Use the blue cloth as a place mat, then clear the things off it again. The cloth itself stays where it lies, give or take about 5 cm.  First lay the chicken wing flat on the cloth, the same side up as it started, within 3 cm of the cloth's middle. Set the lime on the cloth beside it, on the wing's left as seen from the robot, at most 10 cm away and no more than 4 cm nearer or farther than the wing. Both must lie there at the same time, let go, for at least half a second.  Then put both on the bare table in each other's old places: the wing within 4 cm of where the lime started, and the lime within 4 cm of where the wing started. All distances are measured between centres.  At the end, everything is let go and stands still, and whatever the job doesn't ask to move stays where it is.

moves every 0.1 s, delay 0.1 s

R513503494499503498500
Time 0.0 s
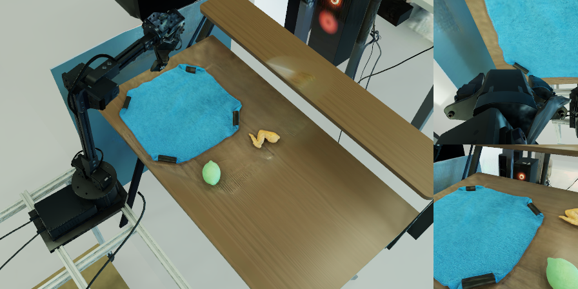C556 R460709455456589513470471591056

R526506488498505497500
R534507484497506496500
R525505489498505498500
R524506489498505498500
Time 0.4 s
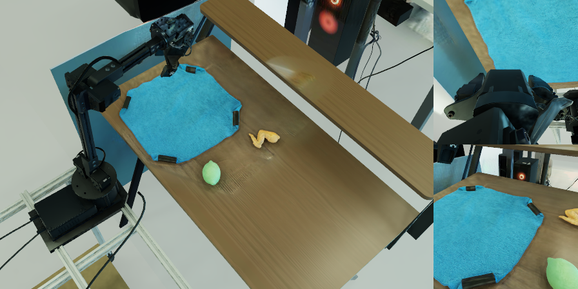C556 R468710451460591514474475593056

R529507487497505497500
R536509484497507496500
R525507489498505498500
R524507489498505498500
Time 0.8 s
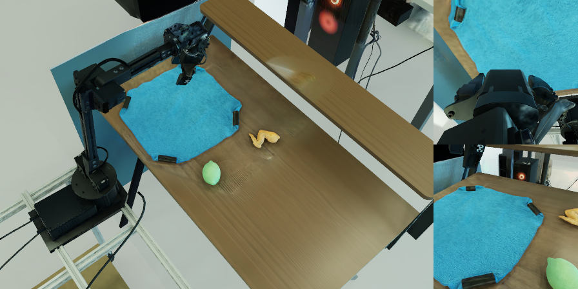C556 R478712446465593513480479596056

R530507488498505497500
R536509484497507496500
R526508489498505498500
R525508489498505498500
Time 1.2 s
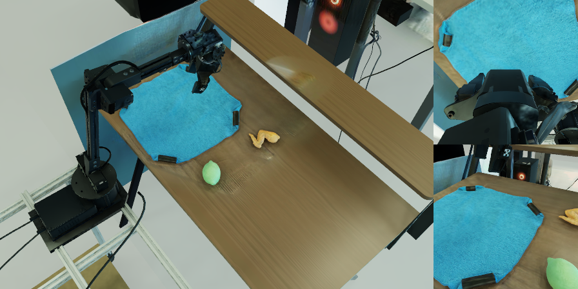C556 R489714441470595512485483597056

R530508487498506496500
R536509484497507496500
R525507488498505498500
R524508489498504498500
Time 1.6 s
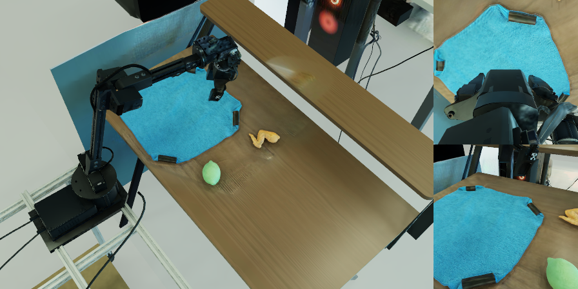C556 R499716436476597511492487599056

R530508486497505496500
R535510483497506496500
R524509487498505498500
R524509488498505498500
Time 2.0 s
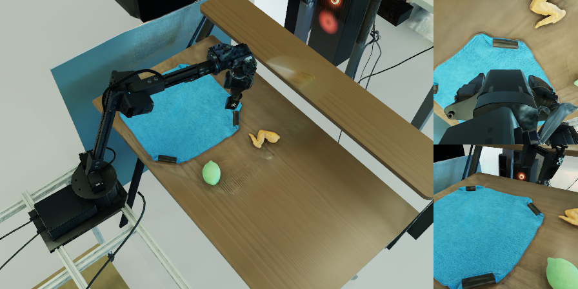C556 R510719431482598509498490600056

R530509487498505497500
R535512483497506496500
R523511487498505499500
R522513488498505499500
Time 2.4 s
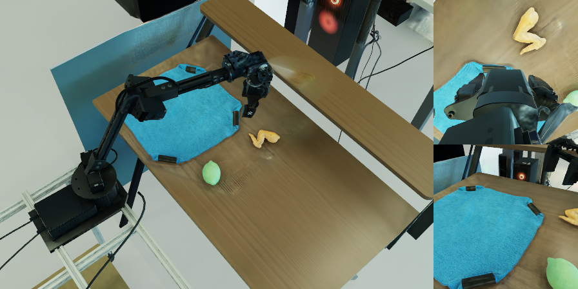C556 R521721427489599507504493600056

R527515487497505497500
R529518484497506497500
R521515487498505499500
R514517491498504499500
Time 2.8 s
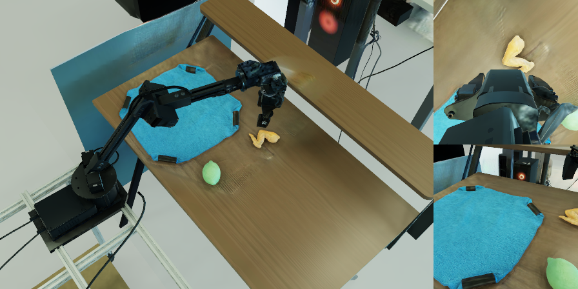C556 R530725422494600505510496599056

R510519494498504499500
R509518496499503499500
R507516496499503499500
R506514496499503499500
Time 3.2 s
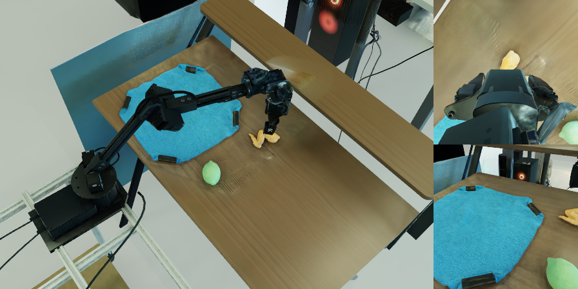C556 R535730420497600504514497599056

R505510497
R504511497499502500500
R505511496
R505509497499502499500
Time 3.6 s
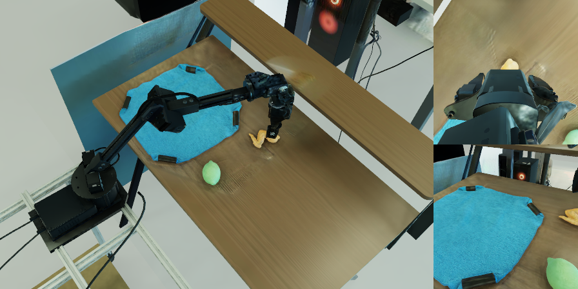C556 R537733420499600503516497599056

R505510497
R503507498
R501505498
R501504499
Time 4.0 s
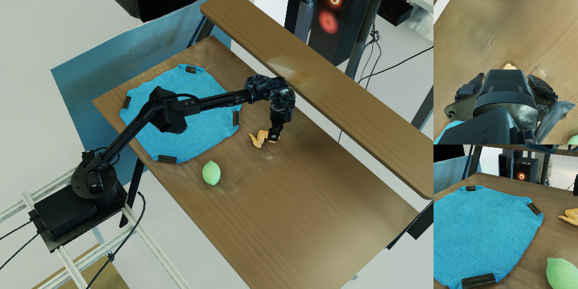C556 R538735419500600502517498599056

R501504499
R501504499
R501504499
R501503499
R500503499
R501503499
R501503499
R501503499
R501503499
R501503499
R500509498
R500514498
R500515498
R501512498
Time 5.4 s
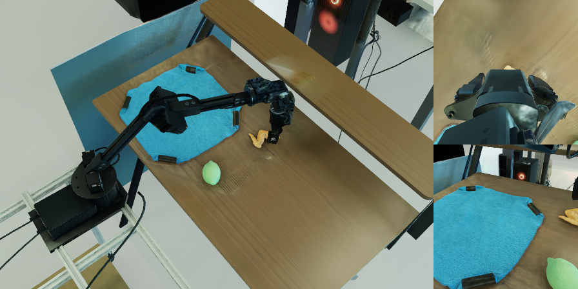C556 R538738419500600502517498599056

R500511498
R500511499
R500511499
R500512498
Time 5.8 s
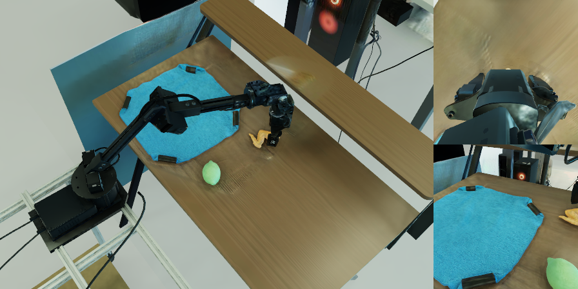C556 R538740419501600502517498599056

R500510498
R500506498
R501505498
R501504499
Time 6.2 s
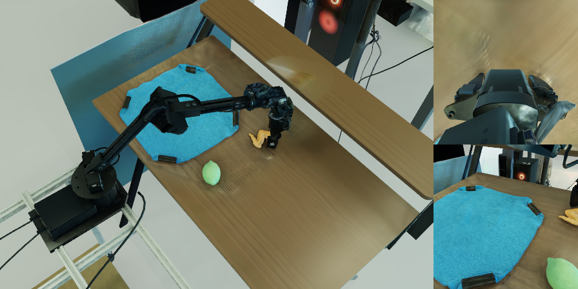C556 R538742419500600502517498599056

R501504499
R500503499
R500503499
R501503499
R501503499
R501503499
R501503499
R501503499
R501503499
R500503499
R501503499500501501460
R501503498500501500460
R500503499500501501469
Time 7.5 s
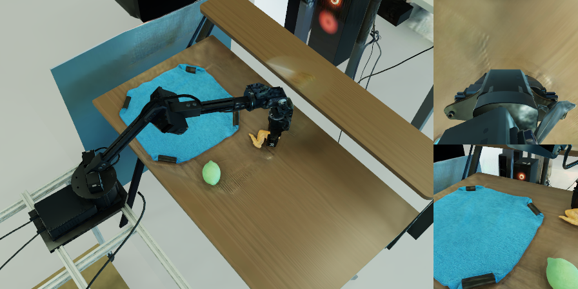C556 R537743419500600502517498599036

R501502499500501500482
R501503499500501500483
R500503499500501501484
R501502499500501500484
R501502499
R501502499
R501503499
R501502499
R501502499
R501502499
R501502499
hold
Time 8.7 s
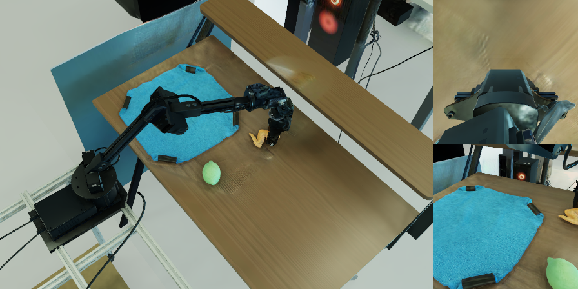C556 R538743419500600502518498598028

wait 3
R497478500500502501490
R495454501500505501490
R482459506500509500490
R472473512501511498490
R465478515501510499490
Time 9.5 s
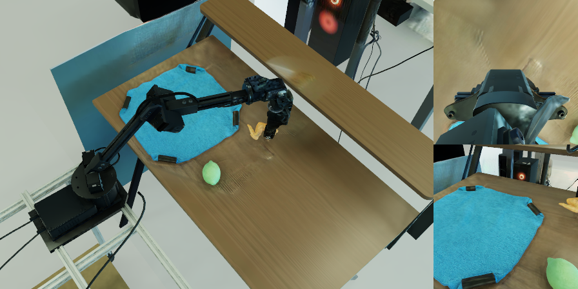C556 R534734418498600501531499595028

R477485515501504499490
R476488517501504498490
R468493516500510499490
R462492518500510499490
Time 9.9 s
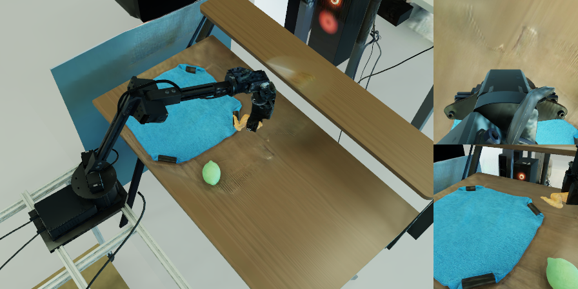C556 R524731421497600501545500589028

R475490516501504498490
R474492515501504498490
R468495515501509499490
R462494518501510499490
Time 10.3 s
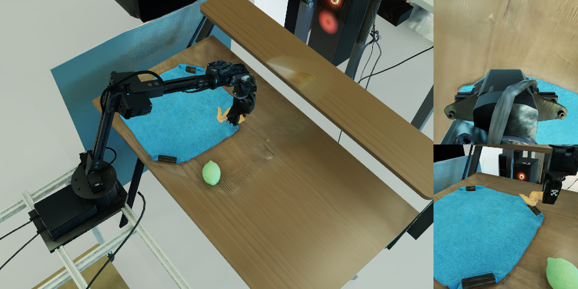C556 R513731425498600501558500582028

R473493515501504499490
R474494514501504499490
R468497514500509499490
R461497517500510499490
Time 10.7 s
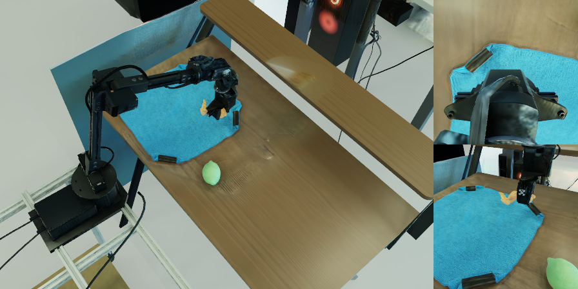C556 R502731430498600502569500572028

R473495515501504499490
R474499513501504499490
R469505514501509499490
R465506515501508499490
